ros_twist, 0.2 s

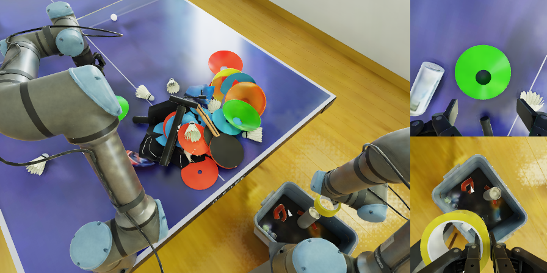R 276 -546 -91, 2 1 -100, 19 -98 0, 15. L 636 507 184, -1 -1 -100, 90 -43 -1, 88. Camera -102 -10 922, 55 4 -83, 7 -100 0

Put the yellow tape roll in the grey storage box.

right_twist: {linear: {x: -0.073, y: -0.180, z: -0.156}, angular: {x: -0.01, y: 0.04, z: -0.08}}
right_gripper: {position: 0.000}
left_twist: {linear: {x: 0.000, y: 0.000, z: 0.000}, angular: {x: 0.00, y: 0.00, z: 0.00}}
left_gripper: {position: 0.088}
